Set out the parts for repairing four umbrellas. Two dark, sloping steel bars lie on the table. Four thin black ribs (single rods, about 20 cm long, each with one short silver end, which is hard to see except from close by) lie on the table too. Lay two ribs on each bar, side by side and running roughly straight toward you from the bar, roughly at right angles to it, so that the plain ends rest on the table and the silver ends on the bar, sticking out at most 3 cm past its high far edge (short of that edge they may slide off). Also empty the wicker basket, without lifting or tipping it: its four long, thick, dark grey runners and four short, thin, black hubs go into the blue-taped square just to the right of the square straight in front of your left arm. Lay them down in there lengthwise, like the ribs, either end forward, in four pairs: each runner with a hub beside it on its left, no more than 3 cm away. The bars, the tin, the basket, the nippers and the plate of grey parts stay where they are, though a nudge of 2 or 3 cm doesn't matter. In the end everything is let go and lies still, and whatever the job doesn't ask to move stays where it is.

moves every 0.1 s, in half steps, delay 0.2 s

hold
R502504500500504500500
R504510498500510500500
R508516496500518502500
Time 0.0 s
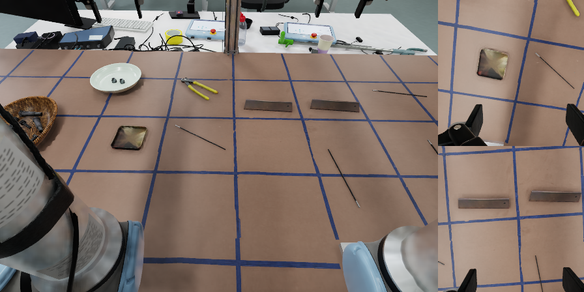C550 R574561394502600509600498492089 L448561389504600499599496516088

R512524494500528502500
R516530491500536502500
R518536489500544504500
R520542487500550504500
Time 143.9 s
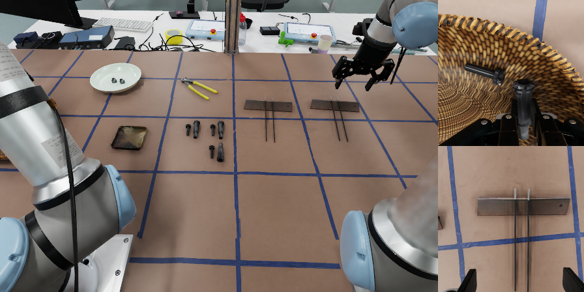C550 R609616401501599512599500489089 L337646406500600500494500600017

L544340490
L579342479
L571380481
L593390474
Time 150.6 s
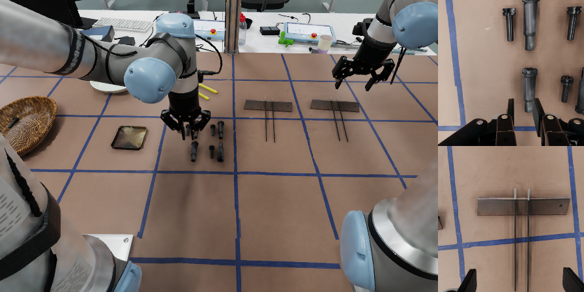C550 R609616401501599512599500489089 L480628366500600500600500498024

L468468505
L484482503
L492490502
L496492502
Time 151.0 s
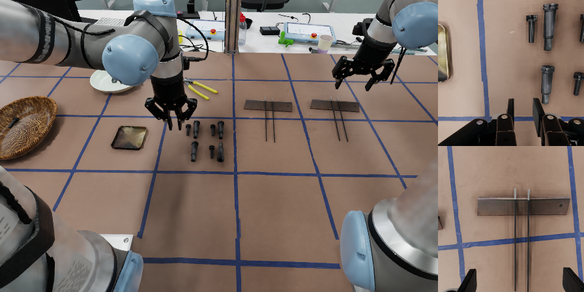C550 R609616401501599512599500489089 L474622367500600500600500498024

L498496502
hold
hold
hold
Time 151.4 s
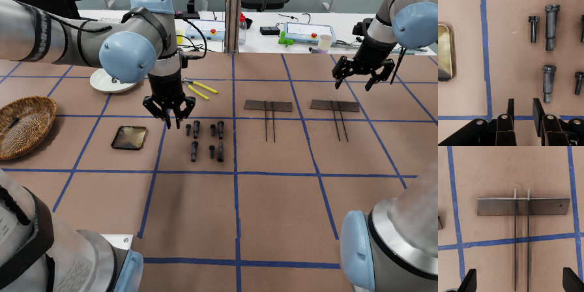C550 R609616401501599512599500489089 L473621367500600500600500498024

hold
L494500506
L475500527
L442502558
L402502594500504500500
L353504626500506500500
L302508650500508500500
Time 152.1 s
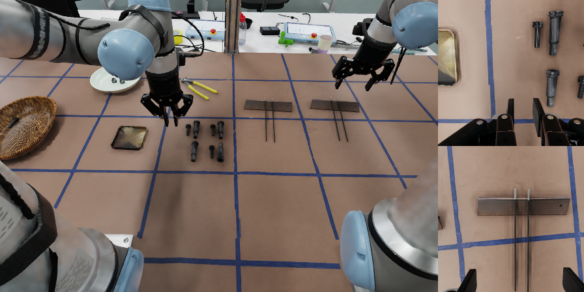C550 R609616401501599512599500489089 L469621371500600500600500498024

L333506621500508500500
L293510624500508500500
L251514622500510500500
L294514596500508500500
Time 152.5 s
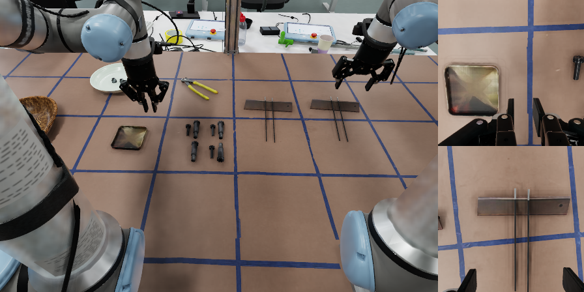C550 R609616401501599512599500489089 L445622389500600500600500494024

L246518594500508500500
L306514564500506500500
L254520560500508500500
L206526546500510500500
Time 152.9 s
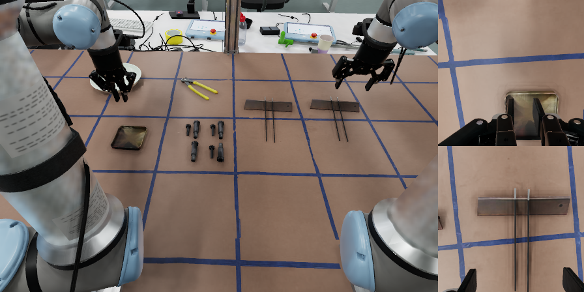C550 R609616401501599512599500489089 L421623400500600500600500491024

L253522532500508500500
L214528515500508500500
L290522504500506500500
L255528488500506500500
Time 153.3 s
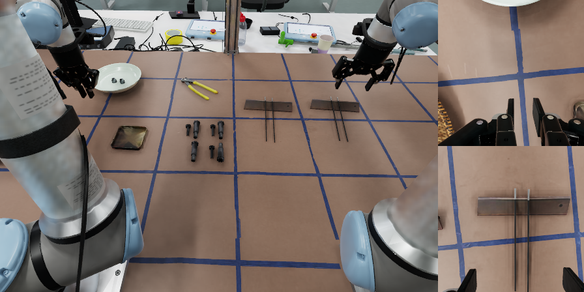C550 R609616401501599512599500489089 L390626406500600500599500487024

L234532467500508500500
L283526469500506500500
L274528453498506500500
L286528445498506500500
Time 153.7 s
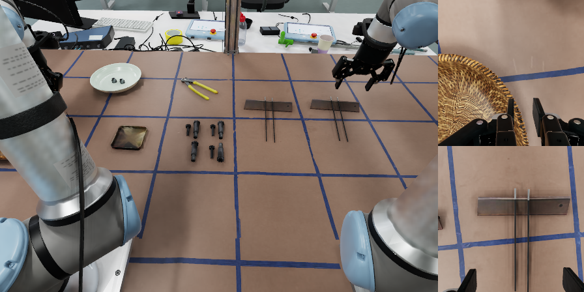C550 R609616401501599512599500489089 L360629404500600500599500485024

L303528440498506500500
L344524446
L394518460
L437512475
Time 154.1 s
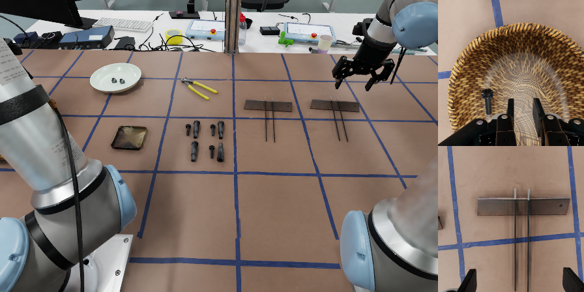C550 R609616401501599512599500489089 L336632398500600500598500482024

L467508487
L486504493
L494502498
L502502500
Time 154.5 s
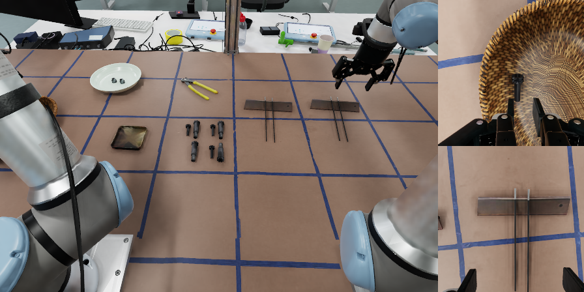C550 R609616401501599512599500489089 L328633395500600500598500481024

L504500502
L506500502
L506500502
L506500502
L506500502
L504500500
